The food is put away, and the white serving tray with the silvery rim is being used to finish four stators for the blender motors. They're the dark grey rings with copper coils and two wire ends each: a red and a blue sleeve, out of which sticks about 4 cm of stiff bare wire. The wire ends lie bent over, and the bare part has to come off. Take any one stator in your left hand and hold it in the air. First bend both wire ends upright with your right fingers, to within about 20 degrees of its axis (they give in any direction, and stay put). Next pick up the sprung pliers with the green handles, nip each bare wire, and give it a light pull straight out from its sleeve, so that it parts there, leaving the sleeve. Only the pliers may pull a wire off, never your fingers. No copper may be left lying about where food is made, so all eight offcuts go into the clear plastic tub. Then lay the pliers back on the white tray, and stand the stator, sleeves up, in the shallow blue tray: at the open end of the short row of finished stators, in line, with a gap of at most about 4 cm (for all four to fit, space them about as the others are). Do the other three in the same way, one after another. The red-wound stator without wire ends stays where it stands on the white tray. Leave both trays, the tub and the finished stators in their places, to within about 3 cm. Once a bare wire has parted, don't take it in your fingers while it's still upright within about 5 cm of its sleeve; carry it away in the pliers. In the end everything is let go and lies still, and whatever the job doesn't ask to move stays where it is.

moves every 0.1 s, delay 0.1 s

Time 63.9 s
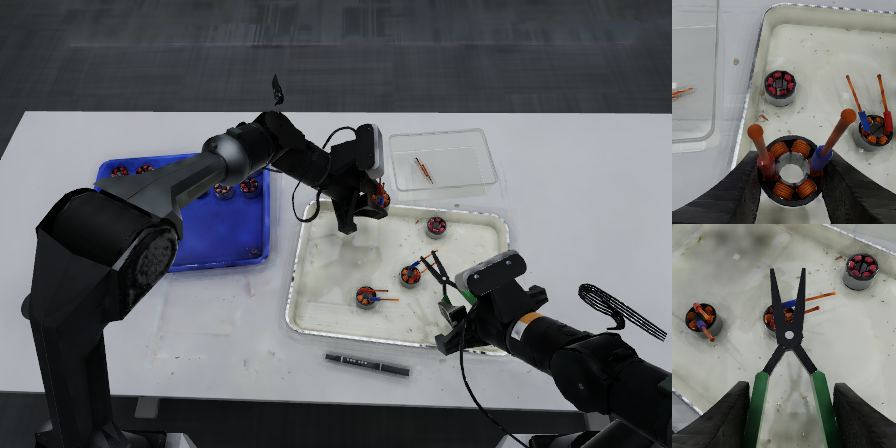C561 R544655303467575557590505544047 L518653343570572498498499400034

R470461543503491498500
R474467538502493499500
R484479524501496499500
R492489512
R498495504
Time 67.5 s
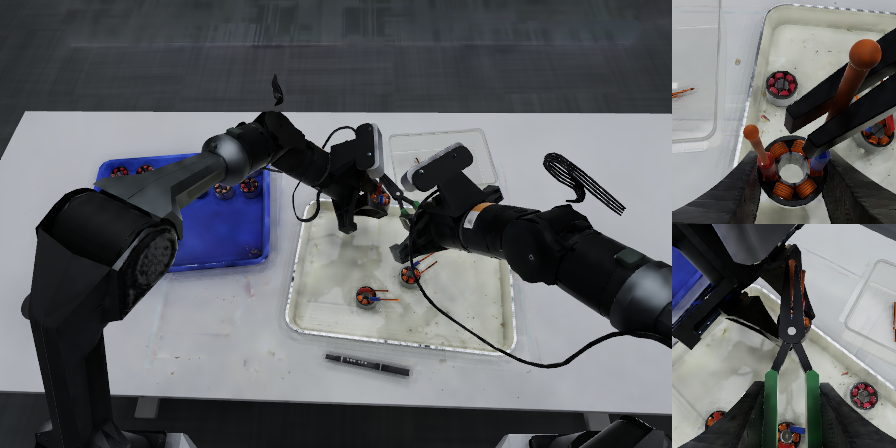C561 R528634327463573557584500555029 L518653344570571499499500400034

R501497496
R501496496
R501497497
R500498499
R500499500
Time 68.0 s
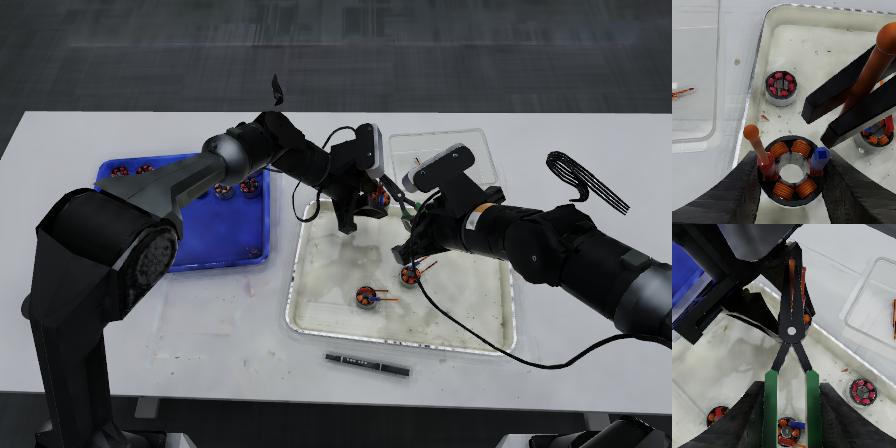C561 R528634326463574556584500555029 L518653343570571499499500400034

hold
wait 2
R506500499
R511502498501501499490
R523505506497502496490
R531510514493504493490
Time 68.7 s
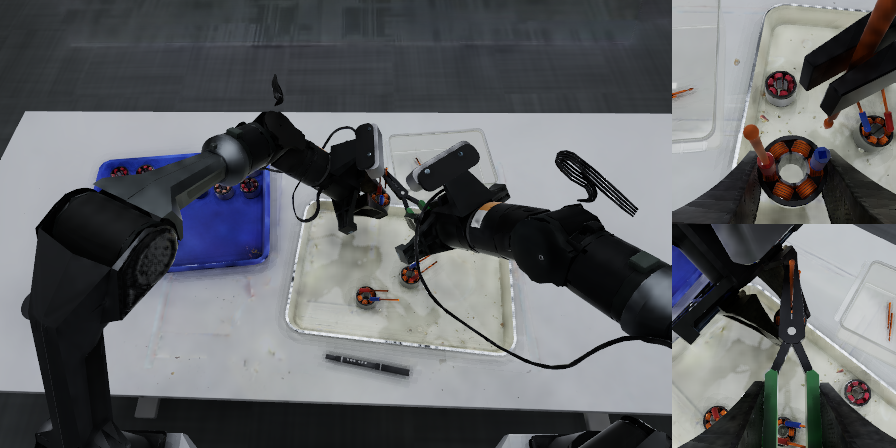C561 R530633326464574557584499555029 L518653343570571499499499400034

R526510513493503494490
R523514519490502494490
R523518524487502493490
R523519525486502493490
R520523527486501493490
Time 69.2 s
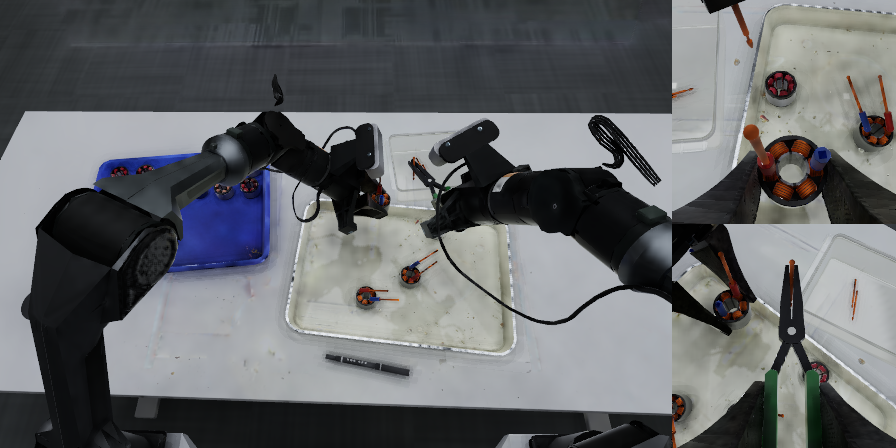C561 R541635334473582550586497551029 L518653343570571499499499400034

R518527529485501493490
R517530532485500493490
R516533531484501493490
R514534530484501493490
R513535530484502493490
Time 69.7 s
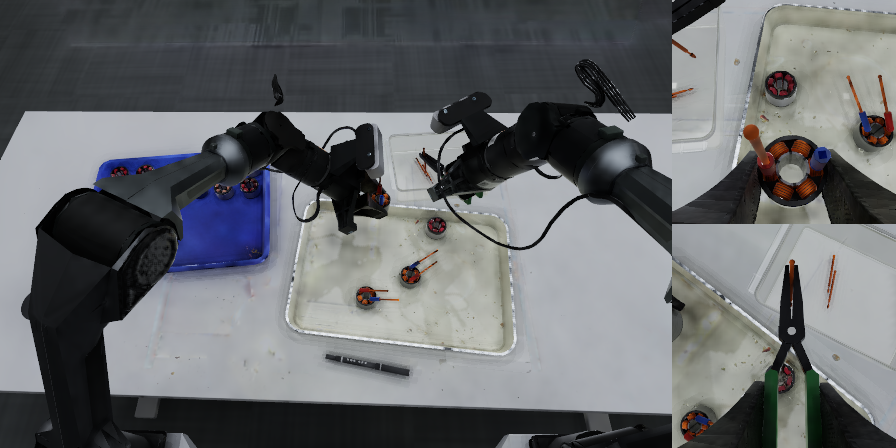C561 R547643346480591536587500550029 L518653343570571499499499400034

R512538527484502493490
R512540524483503493490
R509534515486502494490
R507529507491502496490
R505525502495501498490
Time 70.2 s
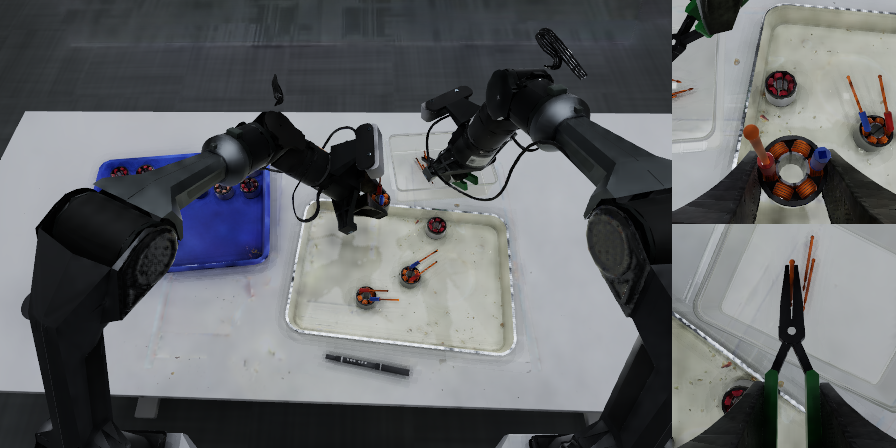C561 R550656359489598518587501549029 L518653343570571499499500400034

R504519501497501499515
R503513501498501499515
R503508501499501500513
R502506501
R502506501
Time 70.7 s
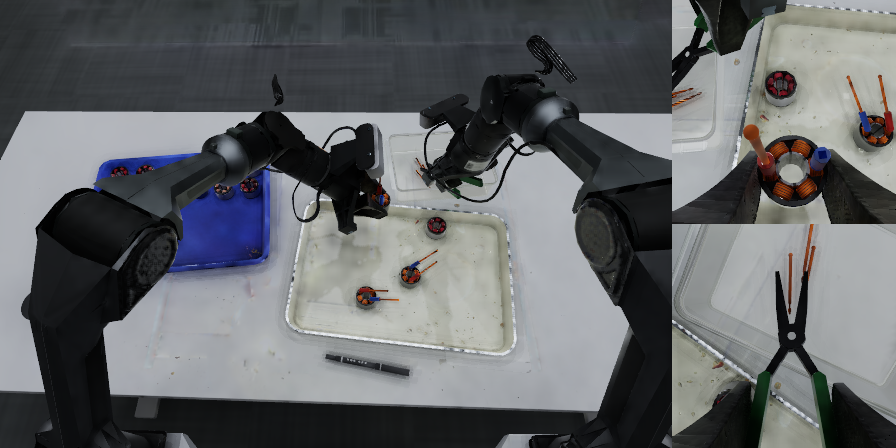C561 R551660359490599514587502548046 L518653343570572499499500400034

R502506501
R502505501
R499495496501500501500
R496484491502500502500
R490471480508498505500
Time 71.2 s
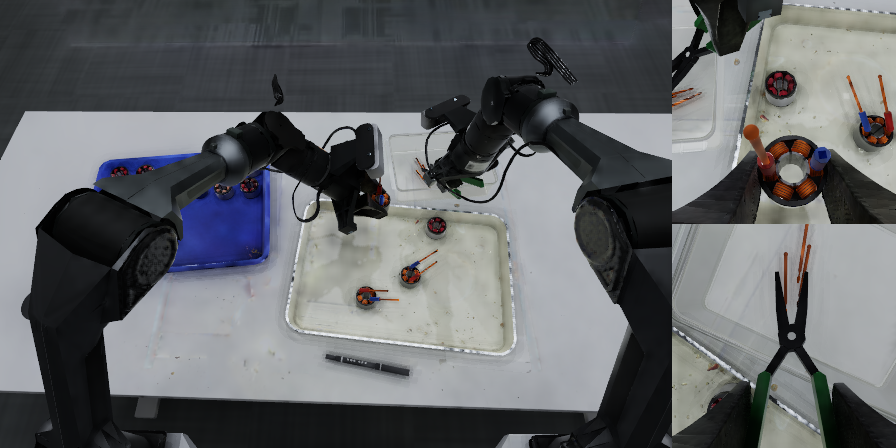C561 R552661359491599514588501548046 L518653343570572499499500400034

R483460472514497509500
R477456466519496512500
R475457465520496513500
R473466464519496512500
R474473464518496511500
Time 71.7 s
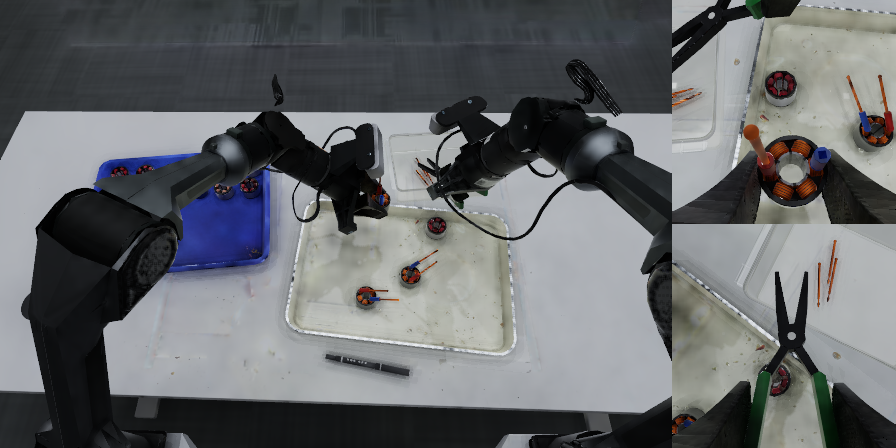C561 R547647347479592533587502550046 L518653343570572499499500400034

R479482471515496508500
R480489472513497507500
R481494474512497507500
R482496474511498506500
R486497480509498505500
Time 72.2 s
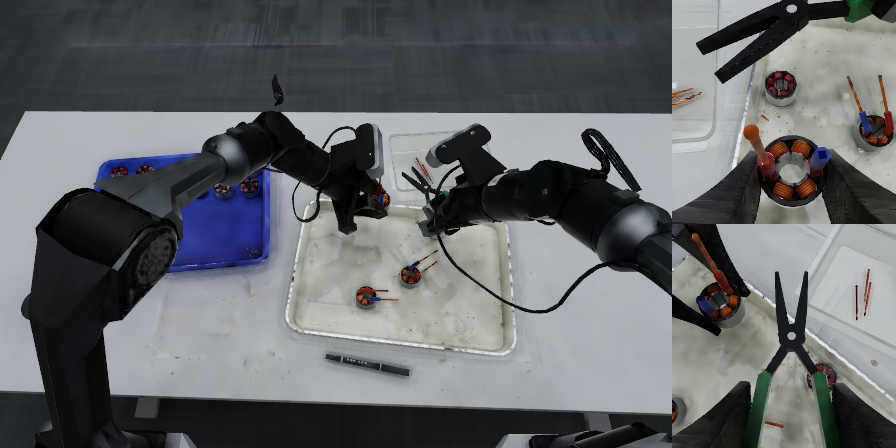C561 R539642335468582548585502553046 L518653343570572499499500400034

R488496484508499504500
R489497487507499503500
R490497488506499502500
R491497490505499502500
R492497491504499502500
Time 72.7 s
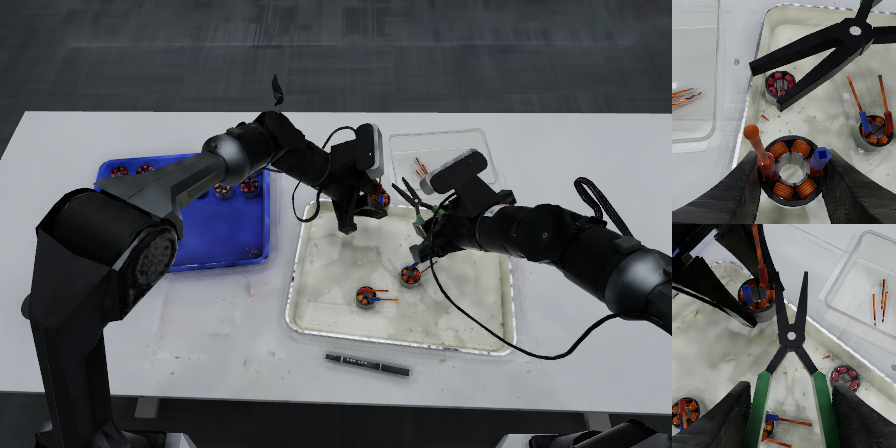C561 R535642330465576554584501554046 L518653343570572499499500400034

R493497492504499502500
R493496494503499502500
R491495496502498502500
R491495497
R493495497
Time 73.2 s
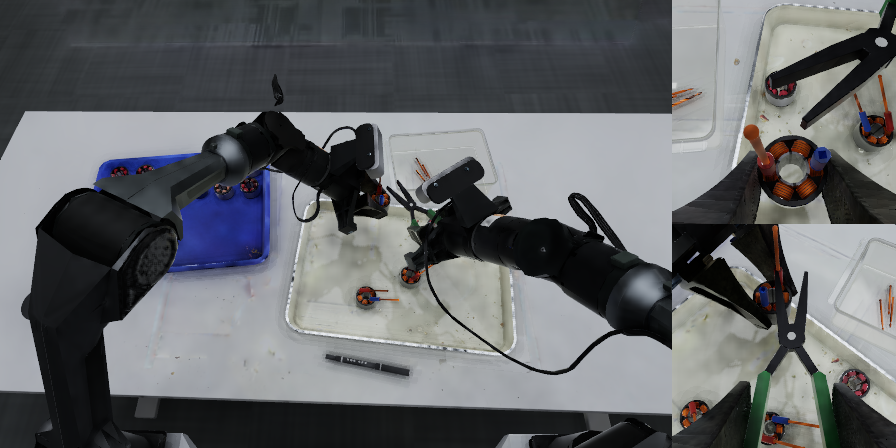C561 R533642328463574556584501555046 L518653343570572499499500400034

R495495498
R497495499
R497496499
R497496499
R498496499
